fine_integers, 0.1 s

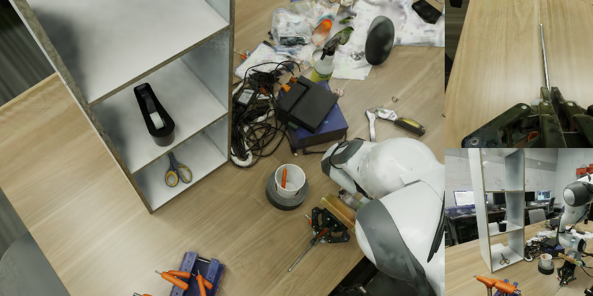R 380 -121 20, -7 68 -73, 100 8 -2, 8. Camera 361 236 1115, 35 -28 -89, -63 -78 -1
37984,-12091,1996,-17071,-18256,-6487,800

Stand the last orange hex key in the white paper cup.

38210,-12255,1582,-17061,-18582,-6540,867
